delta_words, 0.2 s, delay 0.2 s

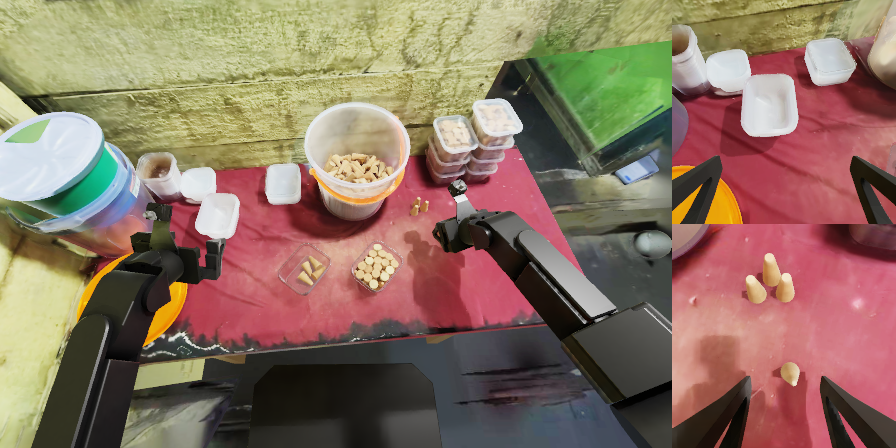R 257 615 328, -18 86 47, 93 0 36, 54. L -266 509 251, 10 61 78, 99 1 -13, 98. Base. Camera 654, 0 87 49, 100 0 0

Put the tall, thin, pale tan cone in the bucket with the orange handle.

R left 2 down 16 away 7 tipaway 0 close 6 L right 0 tipaway 0 open 2 B500500500
